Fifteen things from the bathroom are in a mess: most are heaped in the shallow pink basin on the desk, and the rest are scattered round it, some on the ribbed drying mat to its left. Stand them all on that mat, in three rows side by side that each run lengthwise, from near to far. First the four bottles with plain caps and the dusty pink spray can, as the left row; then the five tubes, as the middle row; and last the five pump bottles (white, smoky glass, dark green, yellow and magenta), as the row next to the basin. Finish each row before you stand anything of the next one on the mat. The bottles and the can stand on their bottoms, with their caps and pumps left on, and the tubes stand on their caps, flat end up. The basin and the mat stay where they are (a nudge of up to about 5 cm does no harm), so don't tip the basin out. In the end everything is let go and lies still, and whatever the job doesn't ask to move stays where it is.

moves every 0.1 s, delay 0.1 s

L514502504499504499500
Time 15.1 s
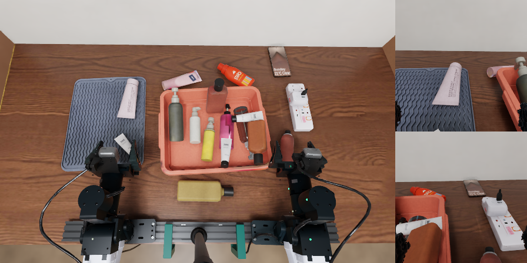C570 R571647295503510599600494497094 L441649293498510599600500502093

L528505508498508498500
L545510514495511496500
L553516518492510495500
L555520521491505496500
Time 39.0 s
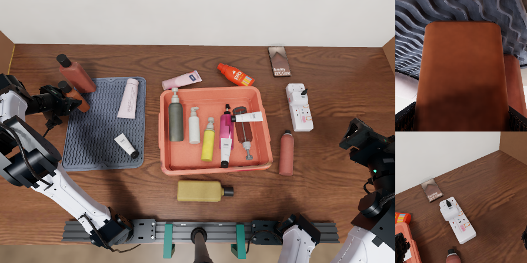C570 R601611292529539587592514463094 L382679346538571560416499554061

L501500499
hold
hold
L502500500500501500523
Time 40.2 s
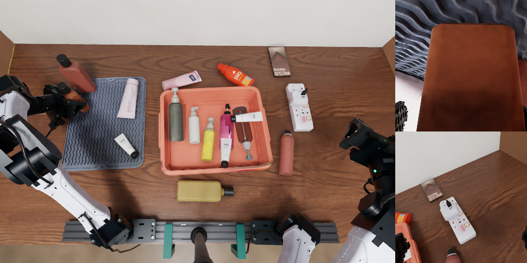C570 R601611292529539587592514463094 L384681345542570558417503556083

L478464483503498505500
L478457480504498506500
L481453478505499506500
L487448466506496508500
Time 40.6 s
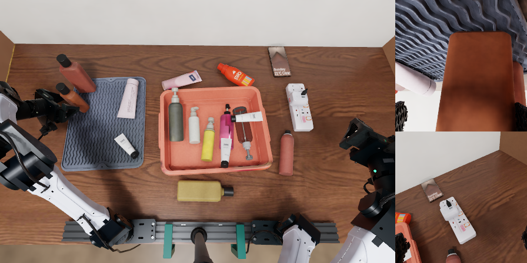C570 R601611292529539587592514463094 L380676338542571556416506554083

L494446455506494509500
L516452443504499513500
L530462441502505517500
L546476444499516522472
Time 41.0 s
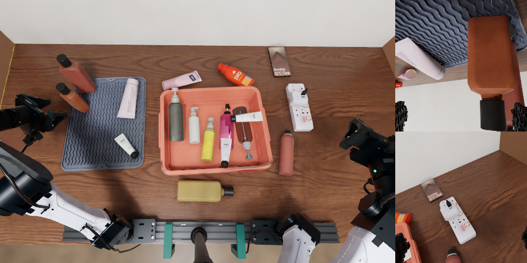C570 R601611292529539587592514463094 L382660323535571561415498552083

L553485446497523526472
L560493448496532529486
L564496451496538530500
L561498454497543529500
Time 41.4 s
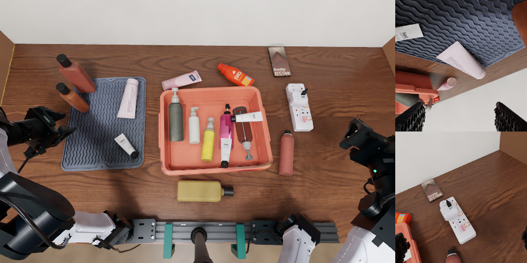C570 R601611292529539587592514463094 L402653307532579552432481571056

L557501456497545528500
L552503459498547526500
L549504460498548524500
L544505463499548521500
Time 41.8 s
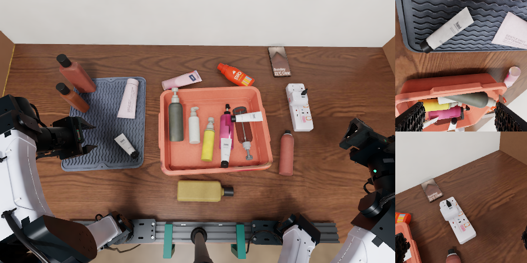C570 R601611292529539587592514463094 L424650295533588534479471594056

L541506466499548520500
L538506468500549518500
L535506470500549517500
L532506472500548516500
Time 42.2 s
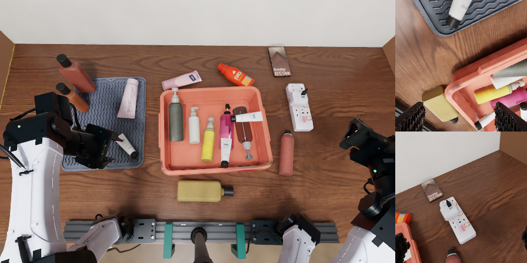C570 R601611292529539587592514463094 L442649286532593516535472590056

L530506473501548515500
L528507475502548514500
L527507478503548513500
L527508480503548512500
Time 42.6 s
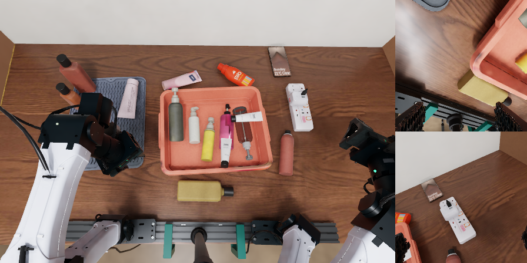C570 R601611292529539587592514463094 L456649279527596501579478558056

L527509482503548511500
L528510485502548511500
L529511488503548511500
L532511491504548510500
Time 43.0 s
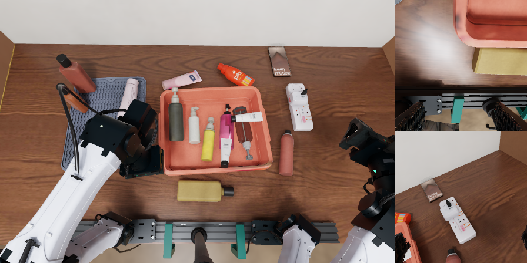C570 R601611292529539587592514463094 L470652272517598489598484508056

L535510494505548508500
L540512496505548508500
L543513497506548507500
L549516498506549506500
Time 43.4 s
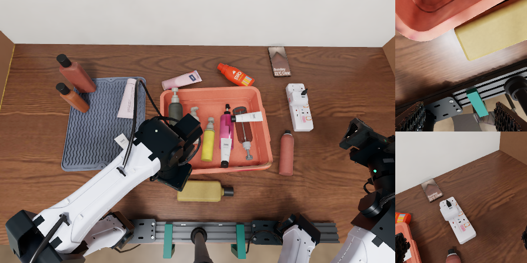C570 R601611292529539587592514463094 L485656267501599483589491455056

L553518499506549506500
L560522500506549507500
L564525500506549507500
L566527501505546507500
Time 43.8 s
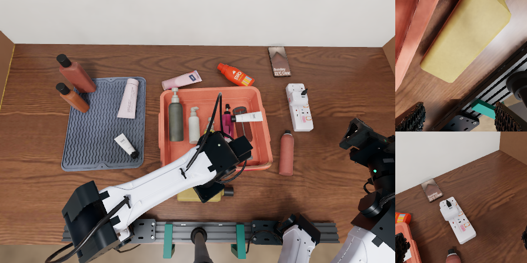C570 R601611292529539587592514463094 L505663263487598486554496416056

L566527503504544506500
L555523505504536505500
L543519505504529505500
L523510506504518504500
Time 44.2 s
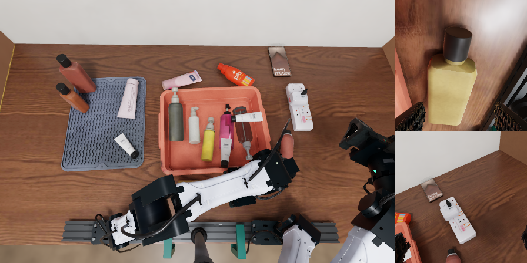C570 R601611292529539587592514463094 L527672261478597494514497401056

L511504508504510502500
L501501508504505501500
L501500507504503500500
L500501506504502501500
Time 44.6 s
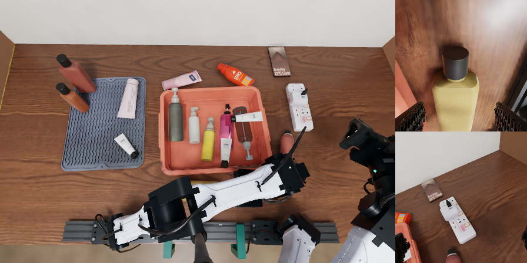C570 R601611292529539587592514463094 L531673262476597497503497400056

L500501506504501501500
L500501505503501501500
L501501503
L501501502
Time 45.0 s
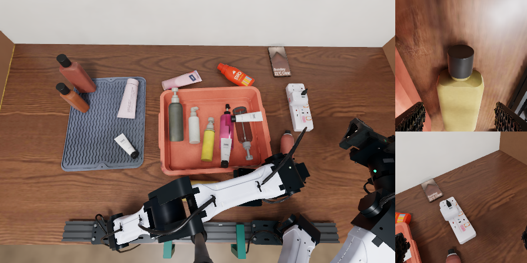C570 R601611292529539587592514463094 L531673263475597500502500400056

hold
hold
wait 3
L497512500
L494523500
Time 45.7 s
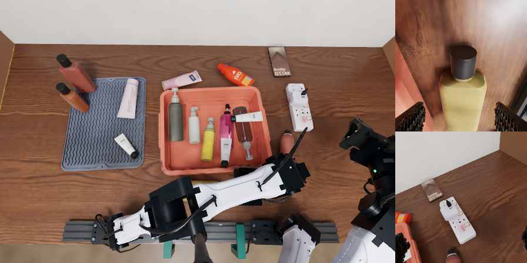C570 R601611292529539587592514463094 L531674263475597501502501400056

L486533499
L481534499500500503500
L481532500
L482529501
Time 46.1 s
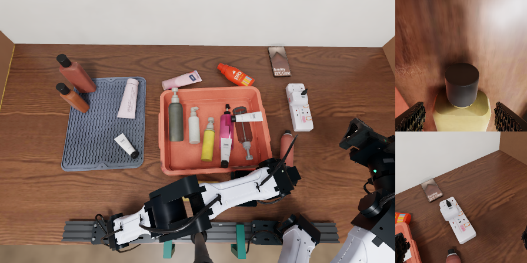C570 R601611292529539587592514463094 L530685263475597501501501400056

L484522500
L485517501
L487512501
L488509502
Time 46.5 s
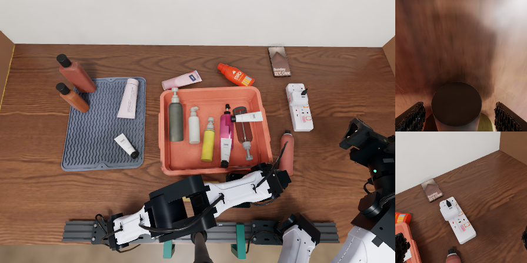C570 R601611292529539587592514463094 L528693263475597502500502400056

L489505502
L490502502
L491501502
L491501502
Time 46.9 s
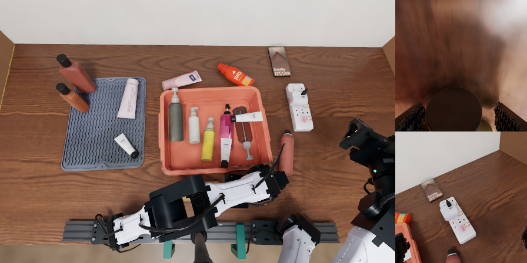C570 R601611292529539587592514463094 L527695263475597502500502400056

L491501502
L491501502
L493499503
L497498502
L500496501
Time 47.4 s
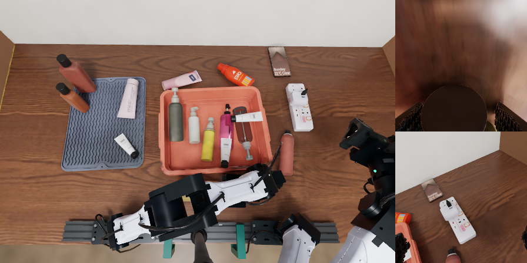C570 R601611292529539587592514463094 L525696263473596501501501400056

L501496500
L502496500
L501496500
L501497500
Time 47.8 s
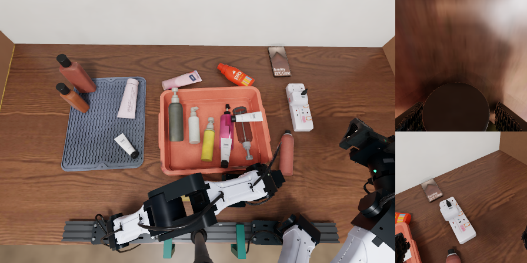C570 R601611292529539587592514463094 L525696263473596501501501400056

hold
hold
hold
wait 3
L500500500500500500460
